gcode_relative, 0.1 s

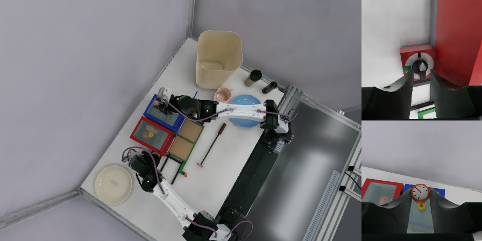R 621 -30 235, 95 24 -21, 25 -97 0, 30. L 512 204 55, 42 -22 -88, 7 -96 27, 29. Camera 405 95 986, 10 -15 -98, -84 -54 0

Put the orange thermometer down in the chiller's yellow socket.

T1 G91 G1 X0.0 Y-0.2 Z-5.3 A0.0 B0.0 C0.0 S0.0
T2 G91 G1 X0.0 Y0.0 Z0.0 A0.0 B0.0 C0.0 S27.7
